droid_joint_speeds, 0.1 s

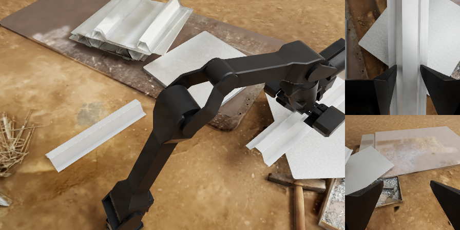R joints 0 69 74 -44 1 -1, 351 -257 294, 77 -3 -64, -2 -100 2, 86. L joints -21 117 105 -52 -5 -10, 469 90 148, 44 -7 -90, -17 -99 -1, 38. Camera -114 -11 723, 47 44 -76, 68 -73 0

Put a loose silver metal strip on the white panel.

[0.00, 0.00, 0.00, 0.00, 0.00, 0.00, 0.00, -0.11, 0.89, 0.90, -0.01, 0.09, 0.20, 0.70]
